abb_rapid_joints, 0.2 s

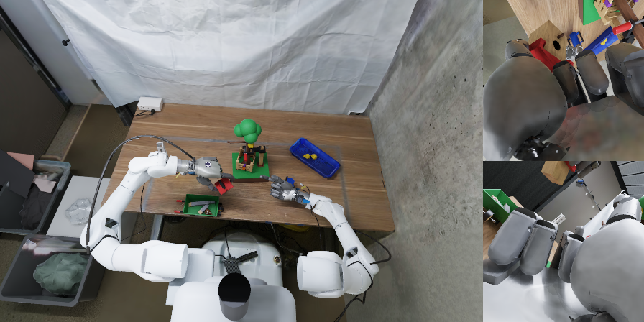R joints -51 -49 -25 -86 81 -29 48, 448 -89 202, -8 73 68, -29 -67 69, 59, tips -37 -132 237, -34 -203 238, -7 -141 131, 15 -145 126, 32 -145 125. L joints 44 65 12 -110 13 -55 -29, 374 108 257, 3 -35 -94, 52 -79 31, 59, tips -54 127 240, -54 198 240, -17 134 146, 1 139 144, 16 149 121. Camera -128 5 1299, 51 3 -86, 8 -100 2
T_ROB_R: MoveAbsJ [-50.8,-48.6,-25.3,-86.0,80.6,-28.9,47.6], vmax, fine, tool0;
T_ROB_R: g_MoveTo 59.3;
T_ROB_R: Set_thumb [-36.9,-132.3,236.9];
T_ROB_R: Set_index [-33.7,-203.2,238.3];
T_ROB_R: Set_middle [-6.9,-141.1,131.3];
T_ROB_R: Set_ring [15.2,-145.0,126.2];
T_ROB_R: Set_little [31.6,-144.5,124.8];
T_ROB_L: MoveAbsJ [43.6,64.9,12.2,-110.2,12.8,-55.2,-29.5], vmax, fine, tool0;
T_ROB_L: g_MoveTo 59.0;
T_ROB_L: Set_thumb [-54.0,127.4,239.7];
T_ROB_L: Set_index [-53.9,198.0,239.6];
T_ROB_L: Set_middle [-17.5,134.4,145.9];
T_ROB_L: Set_ring [1.3,138.7,143.5];
T_ROB_L: Set_little [16.3,149.2,121.1];

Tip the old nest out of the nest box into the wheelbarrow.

T_ROB_R: MoveAbsJ [-49.2,-47.1,-27.3,-85.2,82.5,-33.6,49.0], vmax, fine, tool0;
T_ROB_R: g_MoveTo 62.2;
T_ROB_R: Set_thumb [-36.8,-132.6,236.8];
T_ROB_R: Set_index [-33.6,-202.7,238.3];
T_ROB_R: Set_middle [-6.8,-141.0,131.4];
T_ROB_R: Set_little [31.6,-144.5,124.9];
T_ROB_L: MoveAbsJ [32.8,60.3,20.5,-112.3,12.6,-54.6,-35.5], vmax, fine, tool0;
T_ROB_L: g_MoveTo 15.3;
T_ROB_L: Set_thumb [-54.0,127.0,239.7];
T_ROB_L: Set_index [-53.8,197.7,239.6];
T_ROB_L: Set_ring [1.3,138.7,143.6];
